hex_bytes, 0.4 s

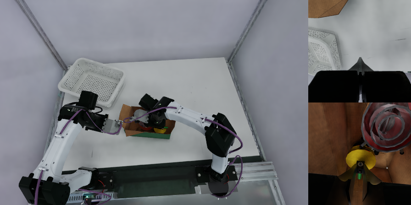R 26 877 332, -20 98 3, 8 -2 100, 17. L -260 784 308, 24 95 18, -23 24 -94, 0. Camera 959, 0 88 48, 100 0 0

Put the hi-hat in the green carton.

8047FD7FD7F88057FEFFF800800800800800800FFF
